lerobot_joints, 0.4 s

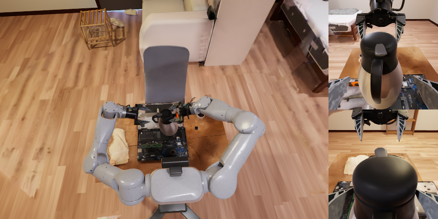R joints 32 -54 -60 -92 98 -19 45, 440 -6 284, 4 90 -44, 100 -4 0, 79. L joints 46 -38 -57 -82 -37 16 -82, 434 131 294, 1 -92 -40, -100 -1 0, 83. Camera -90 40 1285, 50 -1 -87, -6 -100 -2
{"right_j1.pos": 31.5, "right_j2.pos": -54.4, "right_j3.pos": -59.6, "right_j4.pos": -91.6, "right_j5.pos": 98.1, "right_j6.pos": -19.2, "right_j7.pos": 44.7, "right_grip.pos": 96, "left_j1.pos": 46.2, "left_j2.pos": -37.8, "left_j3.pos": -56.9, "left_j4.pos": -82.4, "left_j5.pos": -37.3, "left_j6.pos": 16.1, "left_j7.pos": -82.1, "left_grip.pos": 100}

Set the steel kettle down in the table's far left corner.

{"right_j1.pos": 29.7, "right_j2.pos": -55.8, "right_j3.pos": -58.1, "right_j4.pos": -90.0, "right_j5.pos": 99.3, "right_j6.pos": -19.8, "right_j7.pos": 46.1, "right_grip.pos": 48, "left_j1.pos": 40.2, "left_j2.pos": -38.2, "left_j3.pos": -51.3, "left_j4.pos": -80.8, "left_j5.pos": -38.0, "left_j6.pos": 16.7, "left_j7.pos": -82.5, "left_grip.pos": 100}
